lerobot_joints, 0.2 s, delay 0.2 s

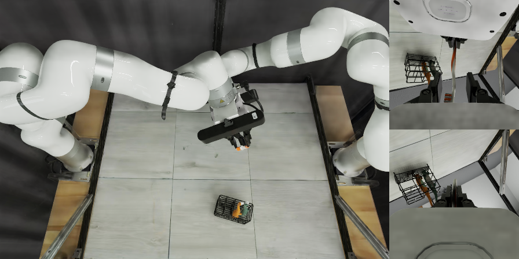R joints -34 34 18 88 29 102 -287, 7 -108 177, -77 -42 -49, 15 -85 50, 6. L joints -8 11 14 73 -43 44 114, -17 -78 258, -37 -42 -83, 21 -90 37, 37. Camera -328 64 981, 43 1 -90, 2 -100 0
{"right_j1.pos": -33.8, "right_j2.pos": 34.5, "right_j3.pos": 17.9, "right_j4.pos": 88.5, "right_j5.pos": 28.8, "right_j6.pos": 102.0, "right_j7.pos": -287.2, "right_grip.pos": 7, "left_j1.pos": -7.8, "left_j2.pos": 11.4, "left_j3.pos": 14.2, "left_j4.pos": 73.0, "left_j5.pos": -42.6, "left_j6.pos": 44.4, "left_j7.pos": 114.5, "left_grip.pos": 42}

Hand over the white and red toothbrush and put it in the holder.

{"right_j1.pos": -33.8, "right_j2.pos": 34.5, "right_j3.pos": 17.9, "right_j4.pos": 88.5, "right_j5.pos": 28.8, "right_j6.pos": 102.0, "right_j7.pos": -287.2, "right_grip.pos": 0, "left_j1.pos": -7.8, "left_j2.pos": 13.6, "left_j3.pos": 13.6, "left_j4.pos": 73.9, "left_j5.pos": -43.8, "left_j6.pos": 43.9, "left_j7.pos": 114.9, "left_grip.pos": 0}
